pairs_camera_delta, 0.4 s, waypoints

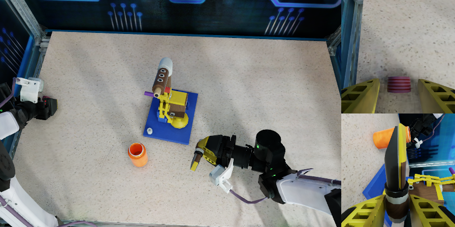R 92 98 755, -92 -18 36, -17 -63 -76, 28. L -434 -43 915, 10 -33 94, 99 13 -6, 48. Camera 826, 1 -43 -90

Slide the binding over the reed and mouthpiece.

R: position x=+0 y=+0 z=+0 rotation rx=+0.1 ry=+0.0 rz=+0.0 grip=-28 | L: position x=-1 y=+0 z=+0 rotation rx=+0.0 ry=-0.2 rz=+0.0 grip=-44
